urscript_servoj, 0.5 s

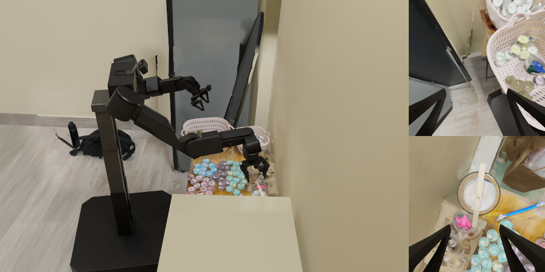R joints -55 9 17 -41 -42 -85 51, 584 -347 112, 14 -27 -95, -98 -14 -11, 80. L joints 12 -43 -9 103 48 -9 -71, 438 301 161, 51 -26 -82, -45 -89 0, 99. Camera 133 -1609 1255, 13 82 -56, 99 -16 0
servoj([-0.9614, 0.1595, 0.2899, -0.7220, -0.7284, -1.4811, 0.8834]) # right
rq_move(52) # right
servoj([0.2087, -0.7422, -0.1605, 1.8013, 0.8322, -0.1562, -1.2350]) # left
rq_move(3) # left

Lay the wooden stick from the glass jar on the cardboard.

servoj([-0.9684, 0.1443, 0.2206, -0.6769, -0.7429, -1.4349, 0.8012]) # right
rq_move(89) # right
